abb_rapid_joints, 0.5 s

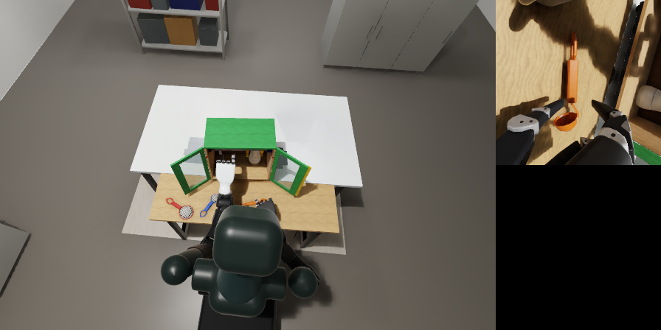R joints -9 -16 39 -32 -91 18 35, 376 -51 60, 62 29 -73, 67 28 69, 32, tips 21 67 204, 17 120 202, 3 69 135, -20 76 137, -43 84 138. L joints -27 -9 -8 -8 114 11 7, 519 79 263, 97 -17 -16, 17 1 99, 31, tips 6 87 185, 10 139 181, 20 97 133, 42 104 129, 65 111 125. Camera -82 -16 1277, 49 2 -87, 9 -100 2
T_ROB_R: MoveAbsJ [-9.3,-16.1,38.8,-32.3,-90.7,18.5,35.3], vmax, fine, tool0;
T_ROB_R: g_MoveTo 31.9;
T_ROB_R: Set_thumb [21.2,66.7,204.1];
T_ROB_R: Set_index [16.8,119.5,202.2];
T_ROB_R: Set_middle [3.4,68.7,134.7];
T_ROB_R: Set_ring [-20.2,76.4,136.8];
T_ROB_R: Set_little [-43.1,84.4,138.0];
T_ROB_L: MoveAbsJ [-27.0,-9.2,-7.5,-8.3,113.9,10.9,7.3], vmax, fine, tool0;
T_ROB_L: g_MoveTo 30.6;
T_ROB_L: Set_thumb [6.1,86.8,184.8];
T_ROB_L: Set_index [9.6,138.5,181.0];
T_ROB_L: Set_middle [19.6,96.9,132.6];
T_ROB_L: Set_ring [41.9,103.8,129.0];
T_ROB_L: Set_little [64.7,110.8,125.3];

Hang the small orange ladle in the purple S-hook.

T_ROB_R: MoveAbsJ [-6.4,-8.1,32.2,-30.0,-95.0,10.8,38.8], vmax, fine, tool0;
T_ROB_R: g_MoveTo 29.1;
T_ROB_L: g_MoveTo 0.0;
T_ROB_L: Set_thumb [6.1,86.3,184.9];
T_ROB_L: Set_index [9.6,138.7,181.0];
T_ROB_L: Set_little [64.6,110.8,125.3];
